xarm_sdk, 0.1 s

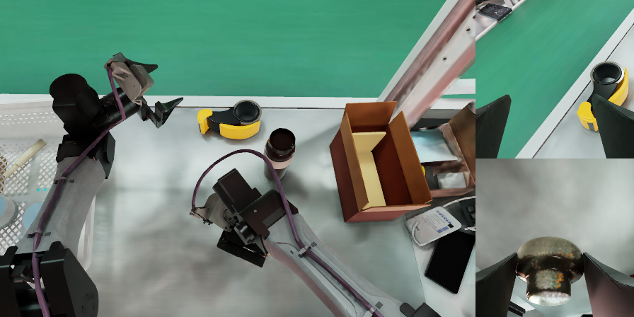R 276 -62 83, 10 9 -99, 89 -46 5, 68. L 591 129 257, 62 -78 -3, -74 -58 -35, 87. Camera 149 0 786, 43 -3 -90, -6 -100 0
right.set_servo_cartesian([276.0, -61.9, 83.1, 177.0, -7.1, 63.1])
right.set_gripper_position(664)
left.set_servo_cartesian([591.1, 129.2, 256.8, -94.4, -69.2, -137.3])
left.set_gripper_position(848)

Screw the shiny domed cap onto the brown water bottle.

right.set_servo_cartesian([317.8, -99.7, 138.2, 163.2, -11.4, 90.3])
right.set_gripper_position(266)
left.set_servo_cartesian([561.4, 52.7, 199.5, -89.3, -79.1, -154.7])
